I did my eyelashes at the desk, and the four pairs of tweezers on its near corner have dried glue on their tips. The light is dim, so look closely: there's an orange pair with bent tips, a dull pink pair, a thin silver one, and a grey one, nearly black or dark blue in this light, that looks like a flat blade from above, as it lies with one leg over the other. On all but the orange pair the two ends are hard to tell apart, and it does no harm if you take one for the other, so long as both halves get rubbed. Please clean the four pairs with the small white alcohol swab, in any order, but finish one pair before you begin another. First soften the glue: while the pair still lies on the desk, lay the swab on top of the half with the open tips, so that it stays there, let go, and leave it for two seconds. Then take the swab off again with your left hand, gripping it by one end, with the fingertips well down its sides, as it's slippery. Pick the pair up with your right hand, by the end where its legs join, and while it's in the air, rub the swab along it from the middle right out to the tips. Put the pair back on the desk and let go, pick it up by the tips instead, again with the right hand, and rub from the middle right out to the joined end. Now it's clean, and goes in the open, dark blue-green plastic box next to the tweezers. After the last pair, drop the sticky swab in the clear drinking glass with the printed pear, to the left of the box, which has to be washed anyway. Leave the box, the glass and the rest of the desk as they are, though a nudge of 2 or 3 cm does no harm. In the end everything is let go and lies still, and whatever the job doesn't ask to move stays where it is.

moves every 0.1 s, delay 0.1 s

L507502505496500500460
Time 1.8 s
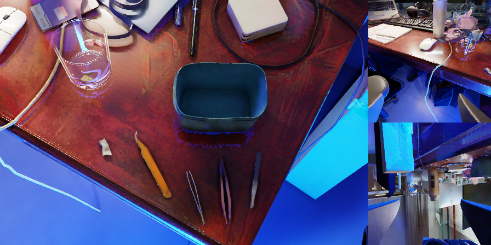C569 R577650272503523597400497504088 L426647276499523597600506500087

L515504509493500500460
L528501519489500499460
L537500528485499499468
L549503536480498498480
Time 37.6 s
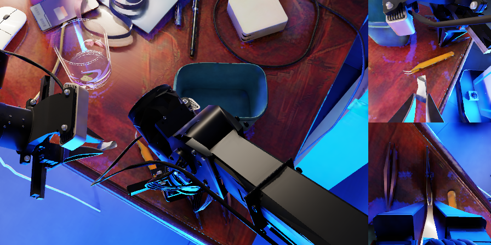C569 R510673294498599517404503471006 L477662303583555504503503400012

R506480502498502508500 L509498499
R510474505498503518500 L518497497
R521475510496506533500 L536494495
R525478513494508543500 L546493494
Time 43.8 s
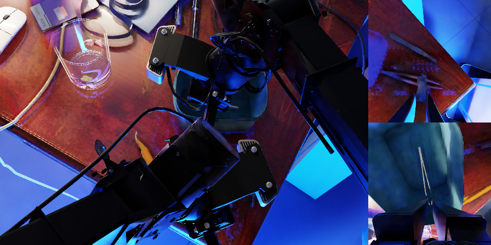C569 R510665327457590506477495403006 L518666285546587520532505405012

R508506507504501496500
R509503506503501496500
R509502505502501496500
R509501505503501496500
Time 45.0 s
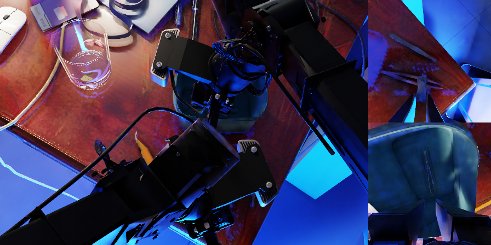C569 R512667328460591509476499403015 L518666285546587520532505405012

R500485500
R500474499
R500467498
R502468496498501499500
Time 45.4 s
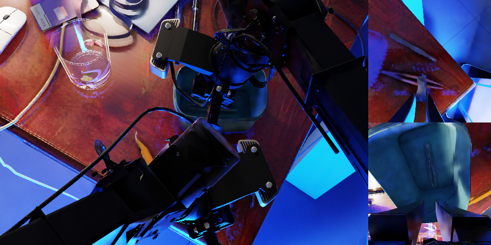C569 R512655329459591511476502403015 L518666285546587520532505405012

R504474495497502499500
R516483492495513497500
R528489492494524496500
R543497493494538495500
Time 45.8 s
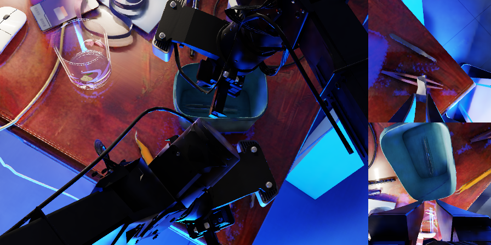C569 R517649326464592512464498407015 L518666285546587520532505405012

R551504496495547495500
R556512497495553494500
R557516496495556494500
R552522496495552494500
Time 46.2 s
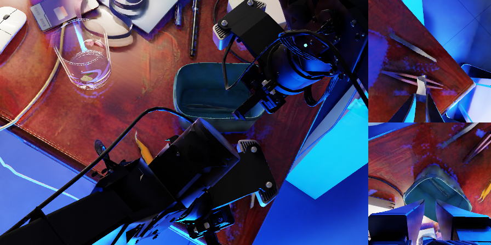C569 R540651320484596522416498446015 L518666285546587520532505405012

R547527497496547495500
R533530498497534496500
R522529500499523498500
R509518502500512499500
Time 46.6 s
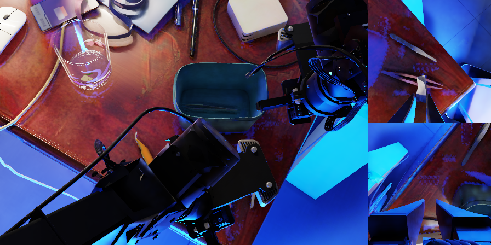C569 R553661315499598521401502488015 L518666285546587520532505405012

R504509503500506499500
R501504503
R501504501
R501503501
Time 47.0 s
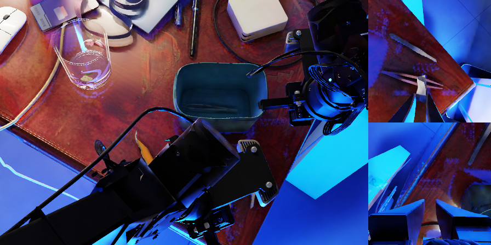C569 R554663316500598522400502492015 L518666285546587520532505405012

R500503501
R500503501
R500503501
hold
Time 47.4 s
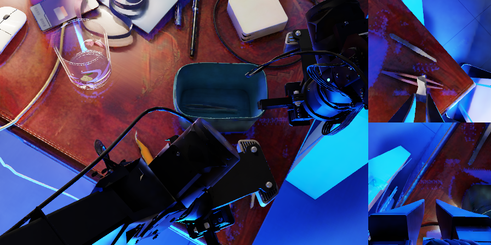C569 R554663316501598521400502493015 L518666285546587520532505405012

hold
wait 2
L500505501
L500510500
L500513500
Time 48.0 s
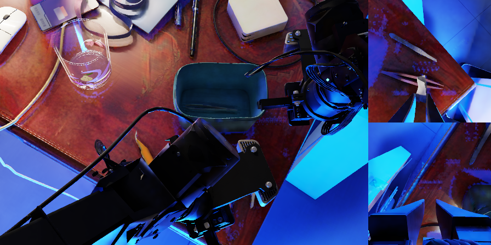C569 R554664316501598521400503493015 L518667285546587520532505405012

L500514500
L501510501
L501508501
L501504500
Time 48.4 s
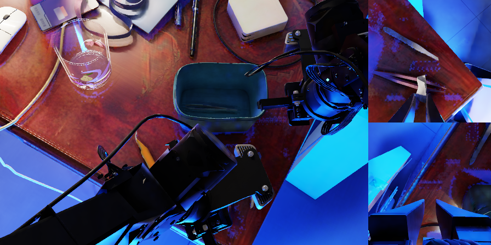C569 R554664316501598521400503493015 L518671285546587520532505405012

L500502500
hold
hold
L500501499500501500514
